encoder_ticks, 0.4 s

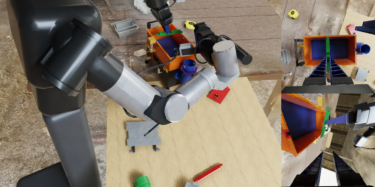R joints -47 -23 7 -68 -97 65 94, 518 17 275, 21 95 -24, -17 27 95, 34. L joints -83 54 -62 -107 69 86 21, 444 103 239, 38 -3 -92, -8 -100 0, 12. Camera -108 -718 895, 32 61 -73, 89 -46 0
1519,1786,2131,1270,940,2792,3123,34,1102,2659,1344,834,2831,3030,2287,12

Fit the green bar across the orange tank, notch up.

1519,1786,2131,1270,940,2792,3123,34,1113,2635,1328,854,2817,3021,2279,0
